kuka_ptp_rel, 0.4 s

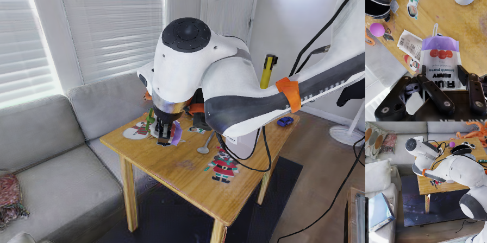R joints 42 16 -19 -102 -34 130 11, 672 202 96, 45 -35 -82, -42 73 -54, 60. Camera 339 593 429, 48 -70 -52, -83 -56 1

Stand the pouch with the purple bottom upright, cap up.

PTP_REL {A1 2.65, A2 -3.93, A3 -2.02, A4 -6.17, A5 -11.92, A6 4.85, A7 24.18}
GRIP(20.4)
